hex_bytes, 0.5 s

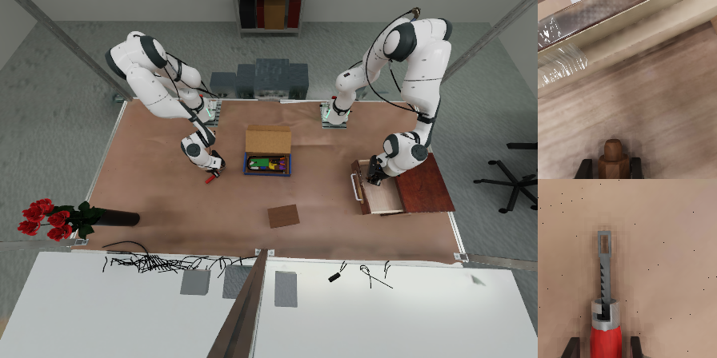R -388 1042 381, 0 100 0, 67 0 -74, 39. L 617 938 302, 0 100 0, 35 0 94, 30. Camera 1063, -1 95 31, 100 1 0

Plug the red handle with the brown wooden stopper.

8027F58048008008009167FA802804800800800A74
